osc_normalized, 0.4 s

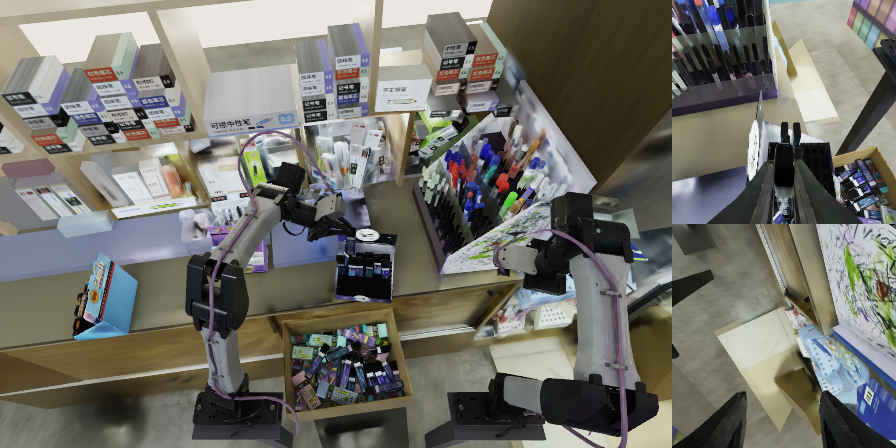R 222 -351 283, 21 -4 -98, 95 -24 21, 40. L 376 42 249, -7 -88 -46, -100 8 -1, 11. Camera -133 43 1016, 56 3 -83, 0 -100 -3

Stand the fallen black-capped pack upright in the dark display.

[0.000, 0.000, 0.000, 0.000, 0.000, 0.000, 0.11, 0.001, -0.002, -0.063, 0.000, 0.000, 0.000, 0.89]
